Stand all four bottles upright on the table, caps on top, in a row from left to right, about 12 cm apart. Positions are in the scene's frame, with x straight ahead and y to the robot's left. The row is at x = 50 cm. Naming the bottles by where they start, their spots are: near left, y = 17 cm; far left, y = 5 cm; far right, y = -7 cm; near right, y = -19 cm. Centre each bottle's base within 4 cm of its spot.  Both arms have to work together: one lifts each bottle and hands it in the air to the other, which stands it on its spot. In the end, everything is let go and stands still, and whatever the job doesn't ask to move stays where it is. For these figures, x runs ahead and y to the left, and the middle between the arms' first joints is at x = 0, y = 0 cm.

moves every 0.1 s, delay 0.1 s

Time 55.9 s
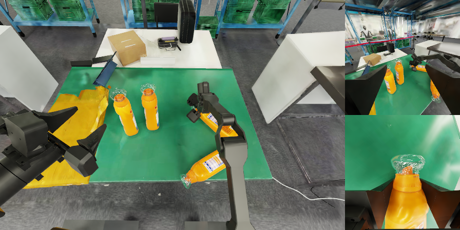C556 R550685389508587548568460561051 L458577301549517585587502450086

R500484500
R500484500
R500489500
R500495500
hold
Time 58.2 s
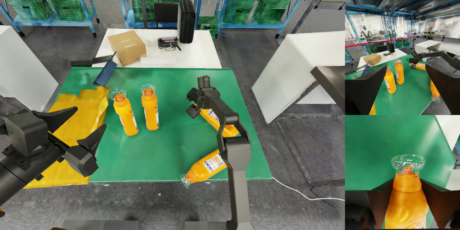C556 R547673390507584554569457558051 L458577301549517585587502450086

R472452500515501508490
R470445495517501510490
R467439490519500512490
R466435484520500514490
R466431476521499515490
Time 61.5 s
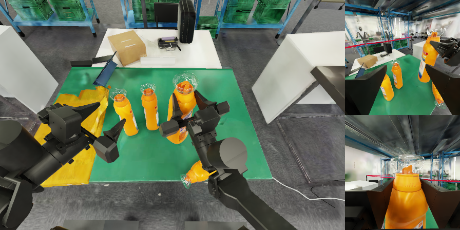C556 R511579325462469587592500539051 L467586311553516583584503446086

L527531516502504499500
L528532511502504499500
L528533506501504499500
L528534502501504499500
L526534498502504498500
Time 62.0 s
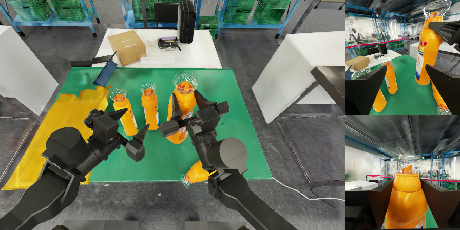C556 R511579325462469587592500539051 L481602317559512580580504440086

L525533493502504498500
L522531490501503498500
L519529487501503498500
L515526485501503498500
L512523484501503498500
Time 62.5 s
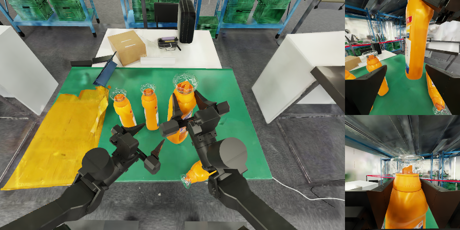C556 R511579325462469587592500539051 L492618312564508576576503435086

L510519484501503499500
L507516486501503499500
L505512488
L503508491
L502505495500501499500
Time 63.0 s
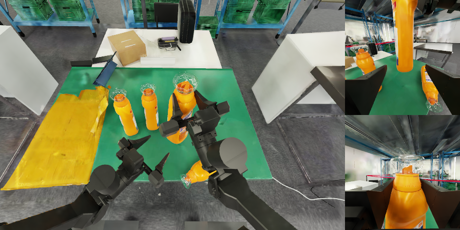C556 R511579325462469587592500539051 L496625305568506573573503432086

L500503498
hold
hold
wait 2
L504498505
L513492516500499500500
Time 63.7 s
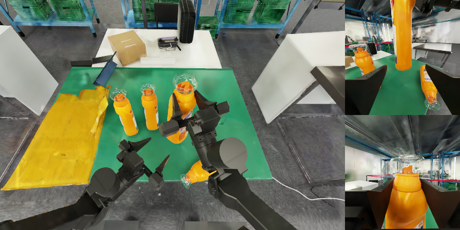C556 R511579325462469587592500539051 L496626304568505573573502431086

L524487529
L531485538500498500500
L532486540500497500500
L528489535
L518494523
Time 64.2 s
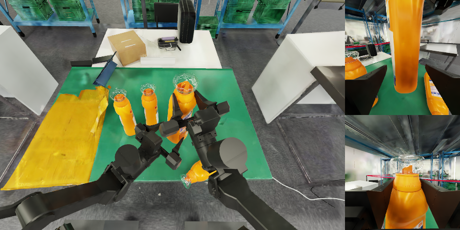C556 R511579325462469587592500539051 L509621319566506575575502434086

L507498510
L502500501
L500501500
hold
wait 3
L501500500500500500460
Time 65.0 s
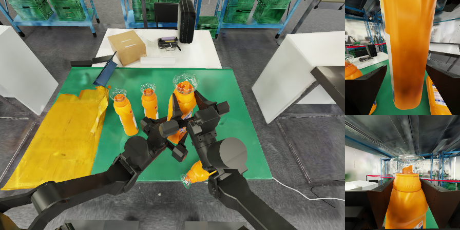C556 R511579325462469587592500539051 L512620323566506575575502434086

L500500500500499500460
L500500500500500500460
L500500500500500500460
L500500500500500500460
L501500500500500500460
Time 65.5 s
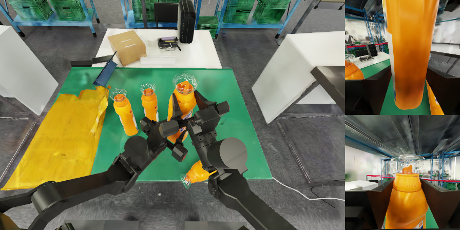C556 R511579325462469587592499540051 L512620324565506576576502435060

R501499500500501500537
R500500500500501500537
R500500501500500500534
R499500500500499499513
hold
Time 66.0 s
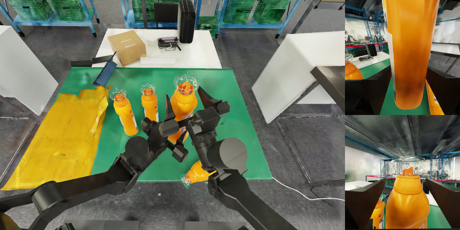C556 R512578325463469587592500539088 L512621323565506575575502434060

hold
hold
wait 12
R502499495
R507496482
R515493467
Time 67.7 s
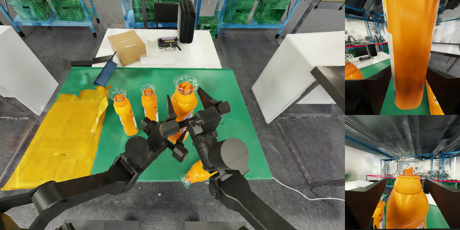C556 R512578323462469587592499539085 L512620323565506575576502434060

R518495461
R518499464
R512502476
R505502490
R501502498
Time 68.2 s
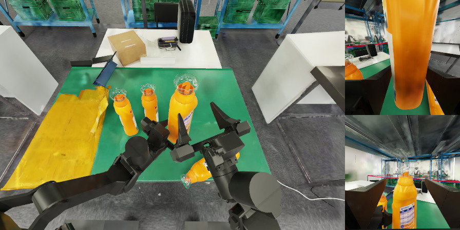C556 R519576308462469587592499540085 L512621323565506575576502434060

hold
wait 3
L500501503
L502504509500498500490
L504509520500495499490
L505515528500493499490
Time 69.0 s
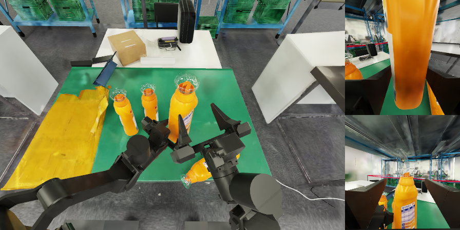C556 R519576307462469587592499539085 L513622326564506576576502435060

L505521535500490499490
L504528540500489499490
L502535542500488499490
L499540542500488499490
L497545539500488499490
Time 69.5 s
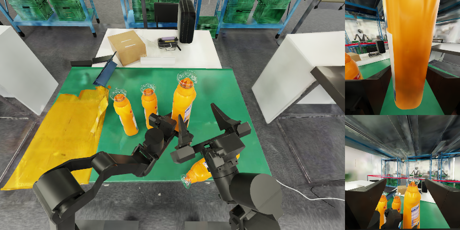C556 R519576307462469587592499539085 L515636344550506586587502450060

L494547535500488499490
L492546530500488499490
L489545524499490499490
L490538518500492499490
L491530512500493500490
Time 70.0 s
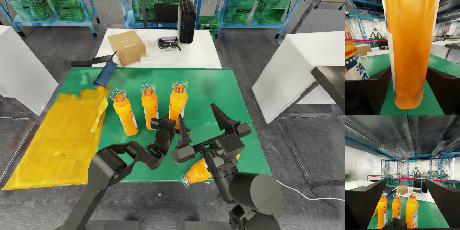C556 R519576307462469587592499539085 L512660359532506594595501468060

L495516507500496500490
L498506503
hold
hold
hold
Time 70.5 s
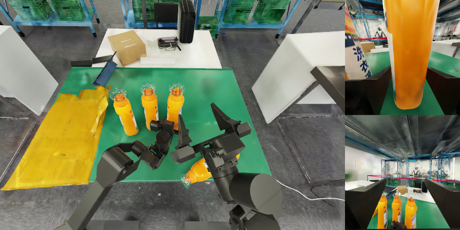C556 R519576307462469587592499539085 L509666362527506596596501473060

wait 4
L500505500
L500510500501500499490
L500511500
L500509500
L501506500
L501506500
